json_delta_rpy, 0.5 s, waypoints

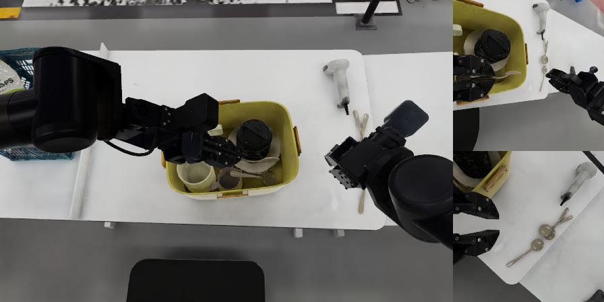R 341 -432 182, 23 -13 -96, -75 -66 -9, 20. L 347 -185 251, -1 -65 -76, -100 3 -1, 4. Camera 141 -202 845, 35 5 -94, -1 -100 -5

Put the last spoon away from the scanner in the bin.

{"right": {"position": {"x": -14.4, "y": -101.6, "z": -89.7}, "rotation": {"roll": -9.8, "pitch": -3.1, "yaw": 29.4}, "grip": 0.57}, "left": {"position": {"x": 2.1, "y": -9.1, "z": -1.4}, "rotation": {"roll": 0.4, "pitch": 0.1, "yaw": -0.7}, "grip": 0.00}}
